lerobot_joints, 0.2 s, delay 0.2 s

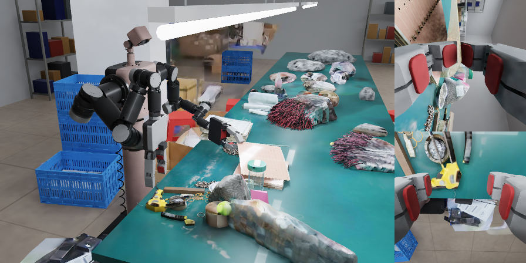R joints -34 74 -115 116 72 -148 -113, 333 -420 165, -2 1 -100, 2 -100 -1, 106. L joints -78 -66 118 -108 -151 0 45, 558 171 126, 84 -54 -9, 7 -5 100, 8. Camera 952 -1615 859, -32 88 -34, 94 34 0
{"right_j1.pos": -34.1, "right_j2.pos": 73.6, "right_j3.pos": -115.4, "right_j4.pos": 115.7, "right_j5.pos": 71.7, "right_j6.pos": -147.8, "right_j7.pos": -112.7, "right_grip.pos": 100, "left_j1.pos": -77.7, "left_j2.pos": -65.9, "left_j3.pos": 118.2, "left_j4.pos": -107.9, "left_j5.pos": -150.9, "left_j6.pos": 0.4, "left_j7.pos": 44.6, "left_grip.pos": 8}

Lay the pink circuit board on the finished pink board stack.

{"right_j1.pos": -34.1, "right_j2.pos": 73.8, "right_j3.pos": -115.7, "right_j4.pos": 115.5, "right_j5.pos": 71.4, "right_j6.pos": -147.6, "right_j7.pos": -112.6, "right_grip.pos": 100, "left_j1.pos": -78.6, "left_j2.pos": -62.8, "left_j3.pos": 121.1, "left_j4.pos": -109.2, "left_j5.pos": -152.9, "left_j6.pos": -4.7, "left_j7.pos": 44.5, "left_grip.pos": 7}
